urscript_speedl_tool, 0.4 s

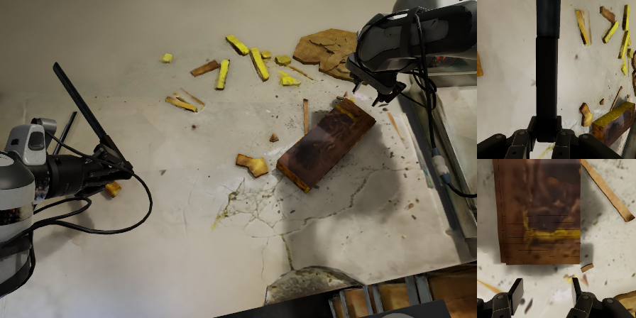R 350 694 526, 0 100 -1, -68 0 73, 61. L -249 615 268, 50 77 40, 59 -64 49, 25. Camera 772, 0 90 43, 100 0 0

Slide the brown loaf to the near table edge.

speedl(in_tool([-0.002, -0.021, 0.104, 0.01, -0.01, -0.02]), a=5) # right
rq_move(79) # right
speedl(in_tool([0.000, -0.001, 0.001, 0.00, 0.00, 0.00]), a=5) # left
rq_move(254) # left
